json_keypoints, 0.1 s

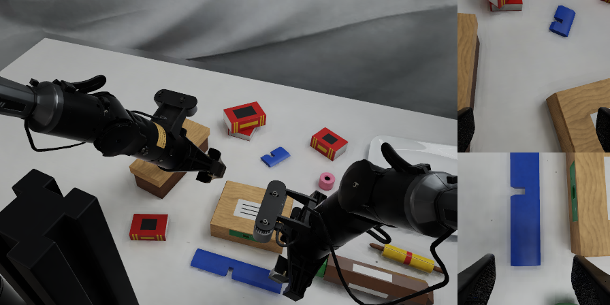R 212 -67 79, 5 38 -92, 100 -2 5, 59. L 326 120 112, 55 -28 -79, -25 -95 17, 95. Camera -100 -86 616, 66 23 -72, 32 -95 0
{"right": {"points": [206.1, -112.8, 190.1, 172.8, -65.9, 77.5, 252.2, -67.7, 81.3]}, "left": {"points": [259.8, 153.6, 206.2, 311.8, 65.1, 121.6, 340.2, 174.9, 102.4]}}

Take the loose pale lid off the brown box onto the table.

{"right": {"points": [206.6, -115.6, 168.7, 166.2, -75.6, 55.8, 246.1, -75.2, 55.6]}, "left": {"points": [306.9, 190.4, 214.9, 347.0, 118.0, 109.8, 372.7, 233.4, 106.6]}}
